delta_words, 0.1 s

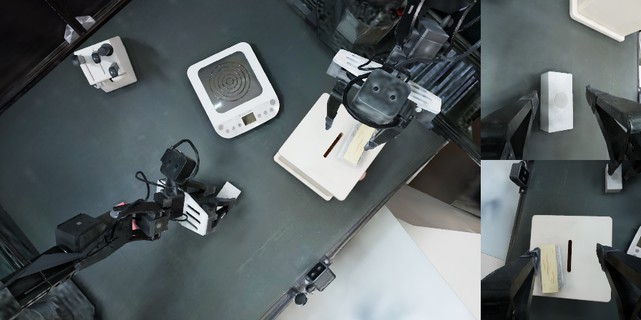R 170 505 110, -27 78 -57, -84 10 53, 58. L -41 680 19, 70 66 26, 70 -56 -45, 54. Camera 717, 0 99 13, 100 0 0

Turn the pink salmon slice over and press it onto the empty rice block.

R left 34 up 5 away 2 tipnear 10 cw 3 tipleft 4 open 1 L right 2 up 14 away 3 tipaway 1 tipright 1 open 1
